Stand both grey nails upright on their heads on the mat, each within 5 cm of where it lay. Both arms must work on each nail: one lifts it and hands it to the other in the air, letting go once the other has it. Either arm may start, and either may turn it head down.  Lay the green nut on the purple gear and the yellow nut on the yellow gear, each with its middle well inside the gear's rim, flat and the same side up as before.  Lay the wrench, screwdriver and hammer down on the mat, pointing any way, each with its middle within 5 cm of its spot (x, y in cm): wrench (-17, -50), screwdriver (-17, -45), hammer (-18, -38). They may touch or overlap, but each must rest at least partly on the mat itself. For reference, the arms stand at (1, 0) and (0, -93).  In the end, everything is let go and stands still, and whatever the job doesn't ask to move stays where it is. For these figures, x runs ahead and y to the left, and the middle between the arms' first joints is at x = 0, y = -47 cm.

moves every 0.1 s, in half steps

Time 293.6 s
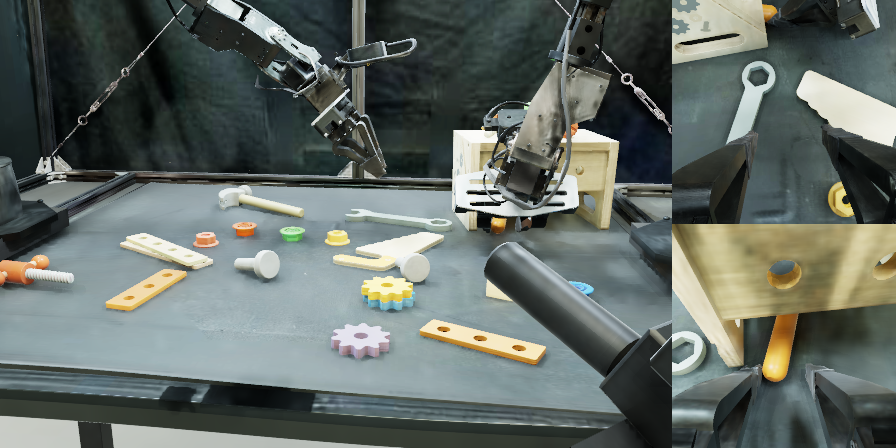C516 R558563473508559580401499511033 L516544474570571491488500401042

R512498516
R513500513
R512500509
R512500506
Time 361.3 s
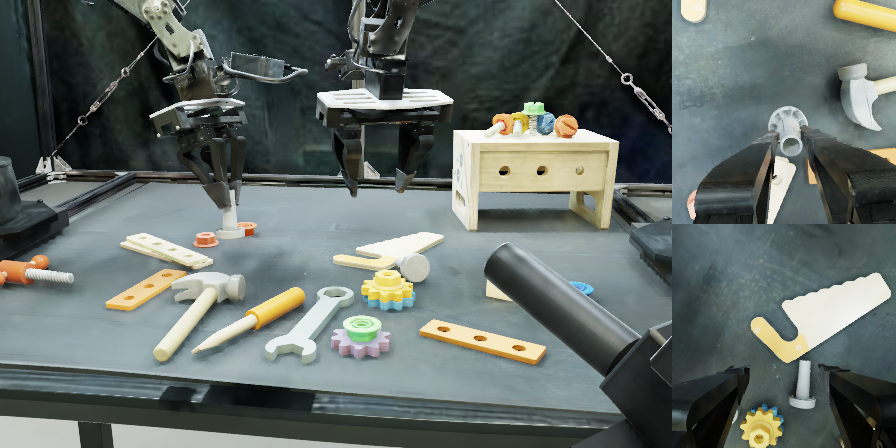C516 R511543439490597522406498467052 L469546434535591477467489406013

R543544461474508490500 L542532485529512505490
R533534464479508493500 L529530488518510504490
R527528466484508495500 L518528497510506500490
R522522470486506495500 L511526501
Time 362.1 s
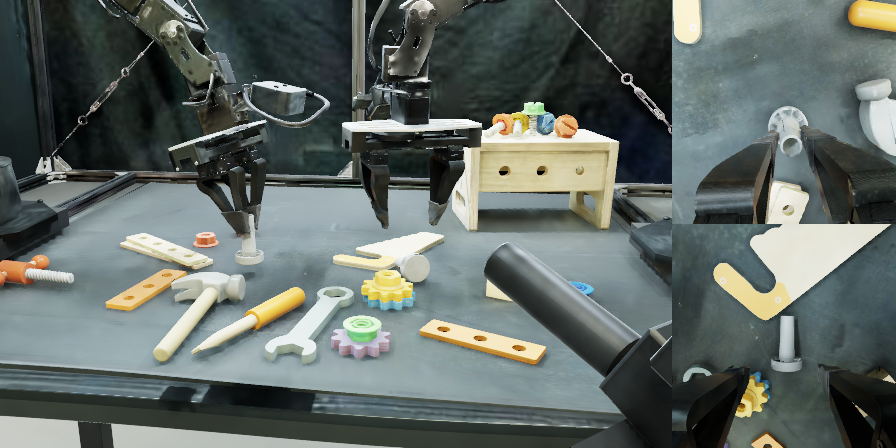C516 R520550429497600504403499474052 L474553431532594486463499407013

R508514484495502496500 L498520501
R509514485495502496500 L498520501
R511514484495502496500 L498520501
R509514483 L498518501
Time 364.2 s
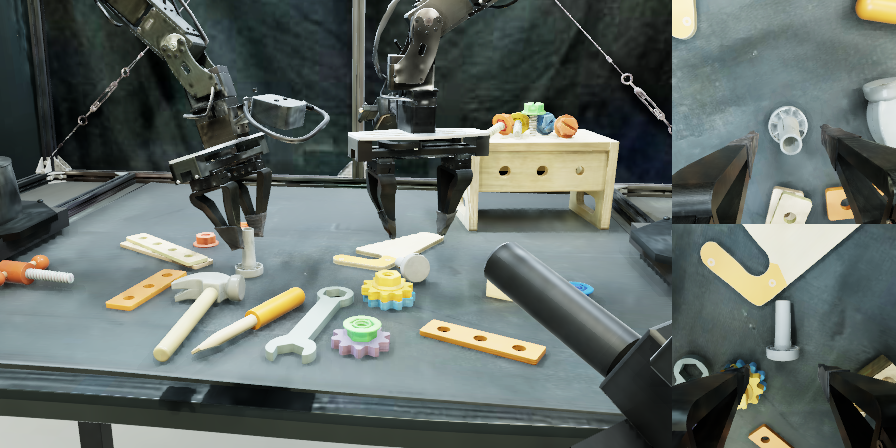C516 R522552426499600501403499475052 L474556432532594487463500407041

hold
L499500498
hold
L496470501
L491442505
L495426504
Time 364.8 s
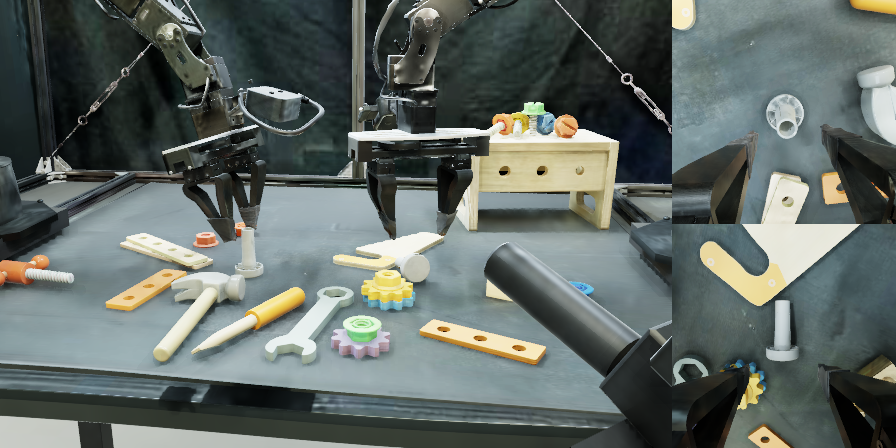C516 R522552426499600501403499475052 L472552432530595488462500408042

L508432504482498493500
L519442505468496492500
L531448514458492492500
L535452519457490493500
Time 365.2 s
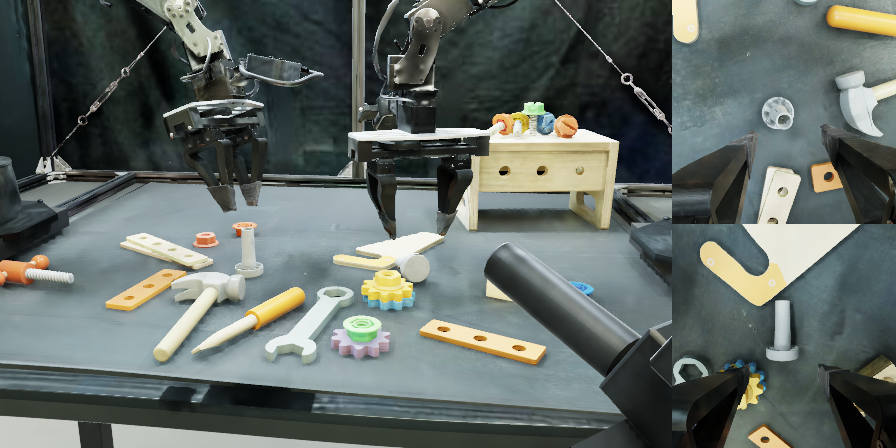C516 R522552426499600501403499475052 L473545433531591472461485409042

L540454519455492494500
L546456520454492493500
L550462522455492494500
L554464524455494494500
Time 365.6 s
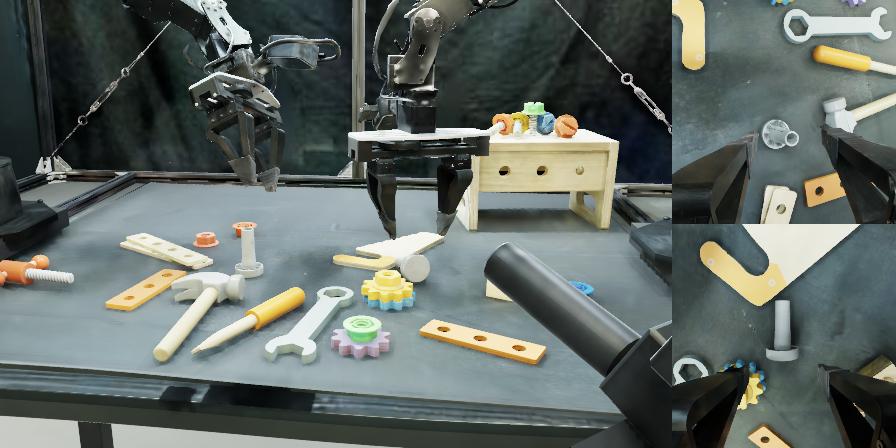C516 R522552426499600501403499475052 L479540436534580451462463415042

L561468526455494494500
L563468529455494494500
R498518501 L554474527465496494500
R497532500 L542476521475498494500
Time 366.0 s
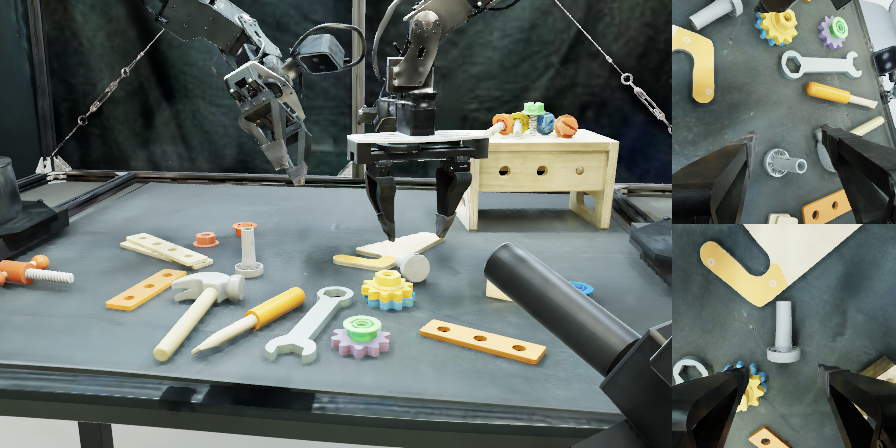C516 R521554426498600501403499475052 L487538440536567435464446424042

R502540499 L531480514482498493500
R503536498 L526482510486498495500
R503528500 L523482510489498496500
R503522500 L521482511491498495500
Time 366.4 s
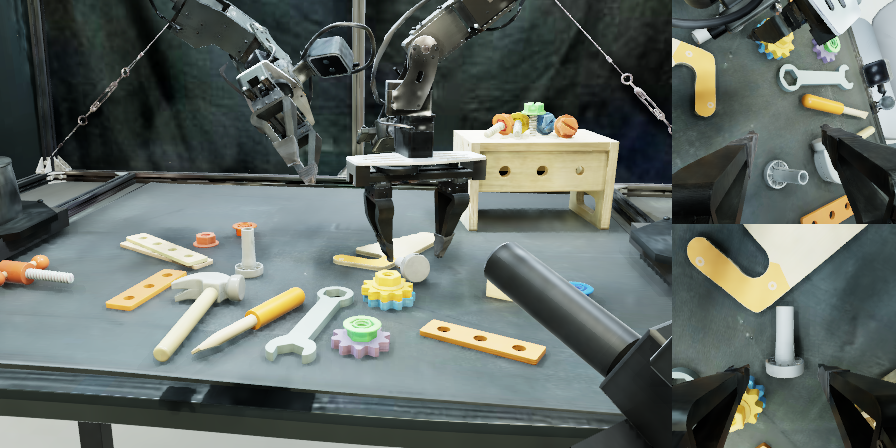C516 R521559426498600501403499475052 L490538440537562430464440428042

R504518499 L520482512492498493500
R504518499 L517482512494498495500
R504516499 L517480512494498495500
R503516500 L516482511494498495500
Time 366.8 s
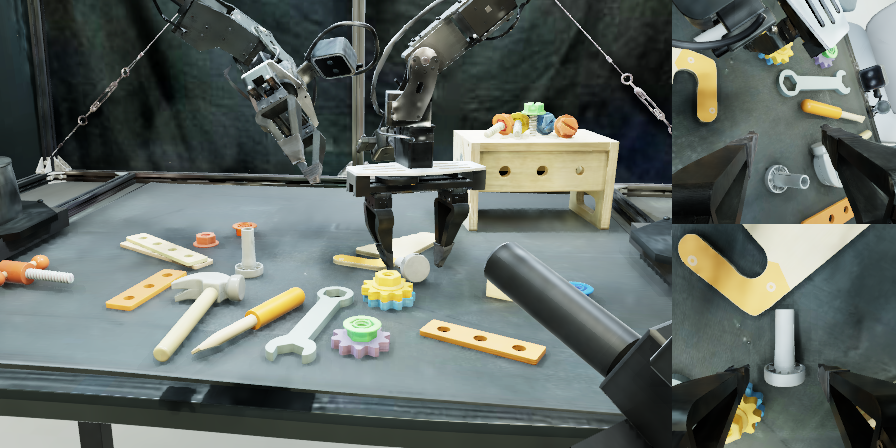C516 R521561426498600501403499475052 L491537441537560429464439430042

R503516500 L516482511494498495500
R504512499 L515482509495500494500
R506506501 L513484507496500495500
R506504501 L512484509
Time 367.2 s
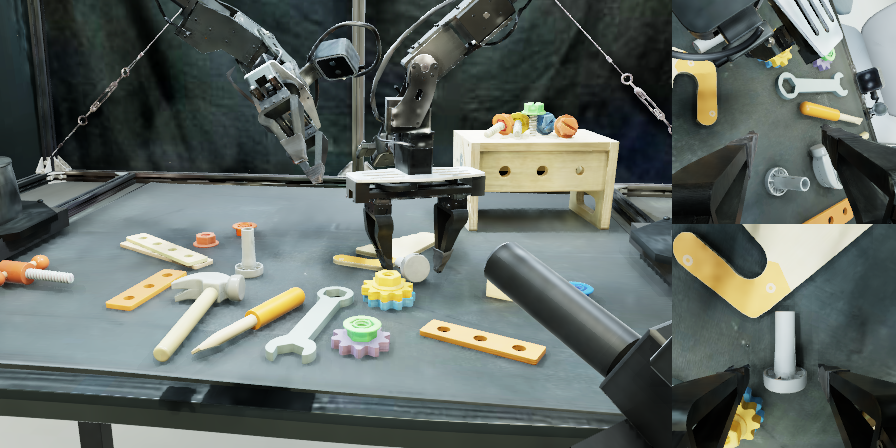C516 R521563426498600501403499475052 L492537441537558428464437431042

R504502499 L512484509498498494500
R503502500 L510482510498498494500
R504502499 L510482510
L508486507
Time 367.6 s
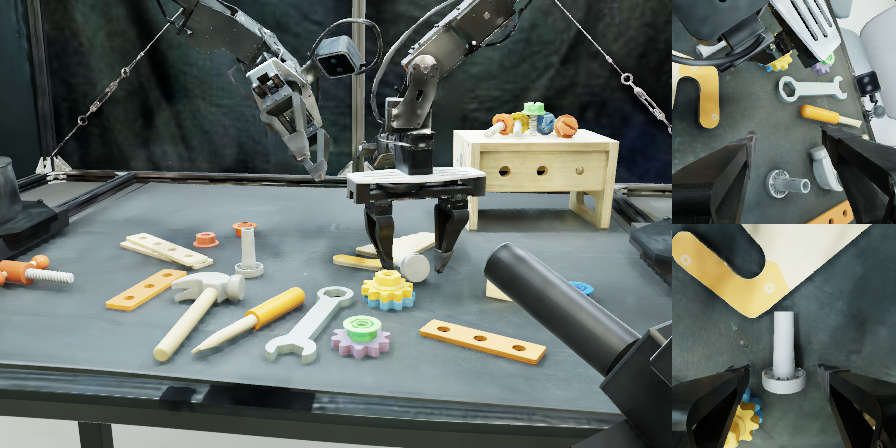C516 R521563426499600501403499475052 L493537442538557427464437431042

L505490504
L503494500
L500494500
hold
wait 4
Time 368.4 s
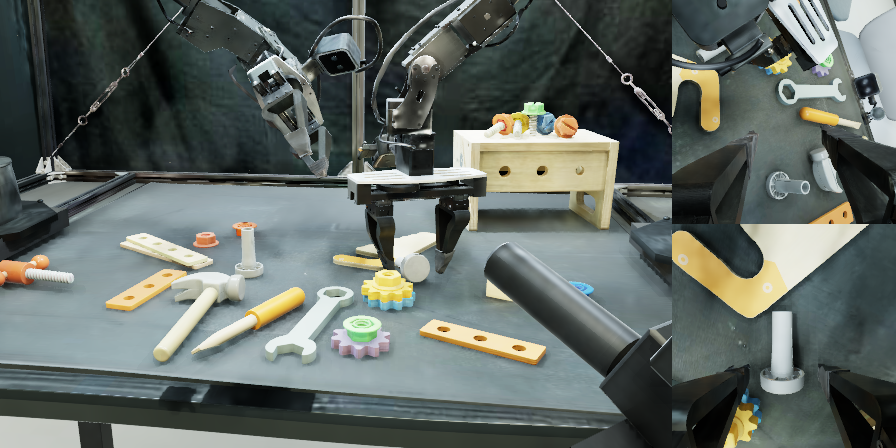C516 R521563426499600501403499475052 L493536442539556427463437432042

hold
hold
hold
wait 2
R500500500499500498460
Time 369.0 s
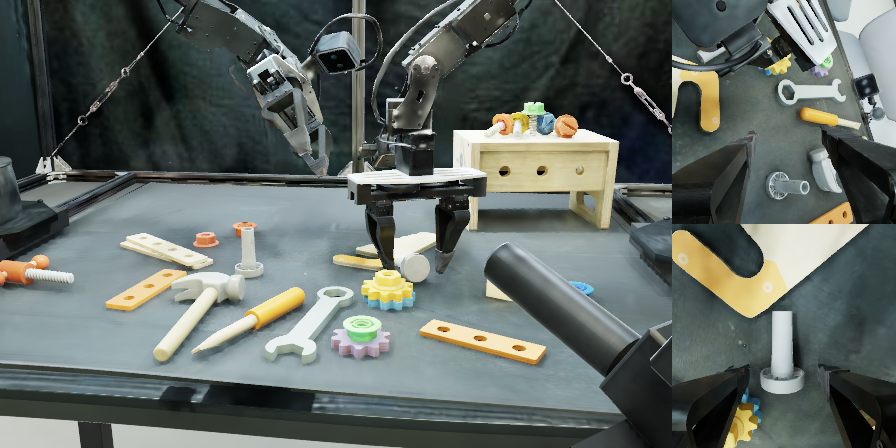C516 R521563426499600501403499475052 L493535442539556427463437431042

R500500500499500498460
R500500500500500500462
R498500501498500501470
R498500501498500501470
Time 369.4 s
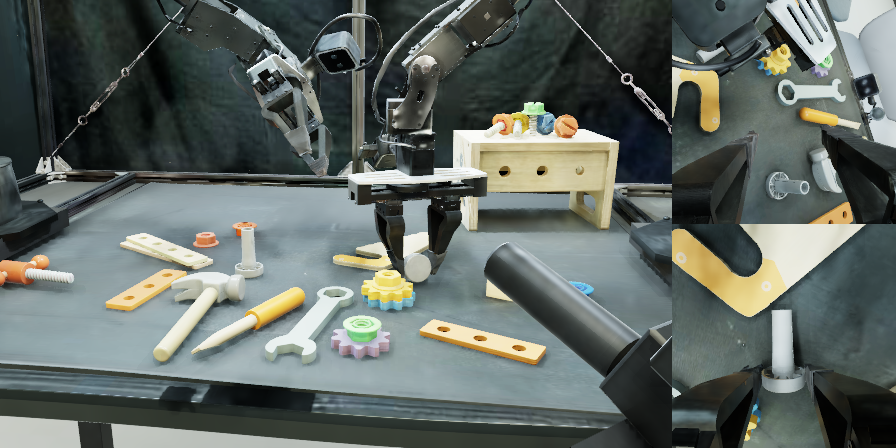C516 R522563426499600501403499475031 L493535442539556427463437431042

R498500501500500500470
R498472501
R500444500
R494440505515500503490
R487450510533502507490
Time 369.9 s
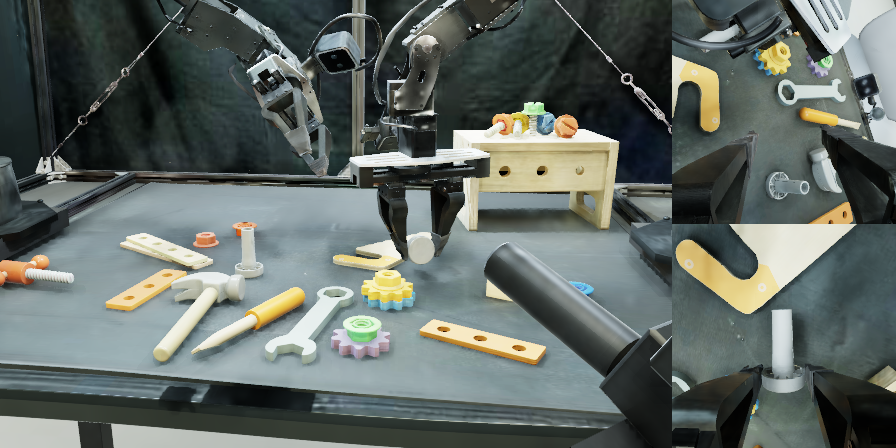C516 R523558427501600506403502477031 L493535442539556427463437431042

R485462514543500507490
R483464518546498507490
R479462529546498507490 L521506511491500492500
R479464532548498506490 L544508524479500483500
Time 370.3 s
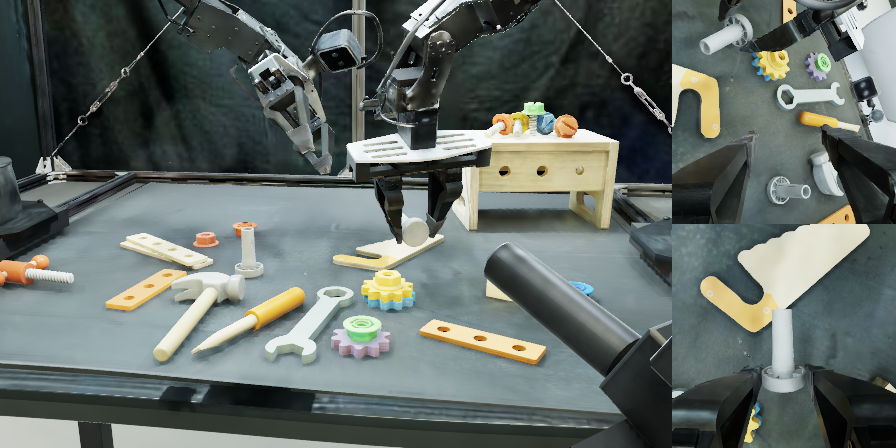C516 R521553430499595532403506478031 L495535443541553425460437434042

R479470532545498506490 L553516532475498481500
R481476528540500502490 L549516533476498486500
R481480525532500503490 L540514525480498488500
R485486517521500501490 L523512513487500493500
